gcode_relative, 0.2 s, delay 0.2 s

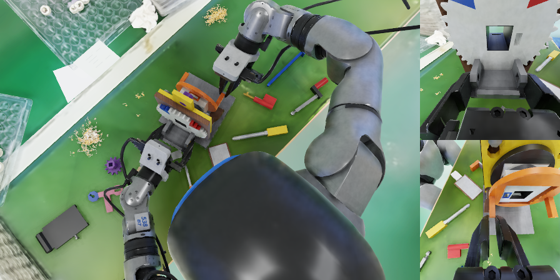R 236 -170 108, -18 67 -72, 97 26 0, 8. L 246 -38 59, 27 -93 -27, -96 -27 -1, 65. Camera 91 14 765, 14 -13 -98, -69 -72 0

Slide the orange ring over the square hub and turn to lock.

T1 G91 G1 X-0.8 Y4.0 Z0.4 A0.4 B0.3 C0.0 S0.0
T2 G91 G1 X0.0 Y0.0 Z0.0 A0.0 B0.0 C0.0 S24.3
